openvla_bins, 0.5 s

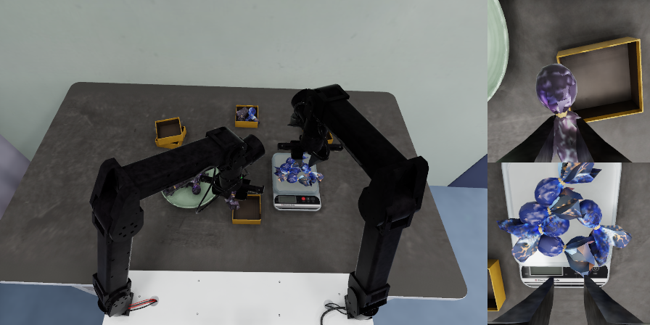R 176 3 819, 0 57 82, 100 2 -1, 24. L -33 101 812, 0 56 83, 97 19 -13, 17. Camera 827, 0 -55 -83

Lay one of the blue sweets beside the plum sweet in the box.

128 128 128 128 128 128 71 140 131 125 128 132 134 5
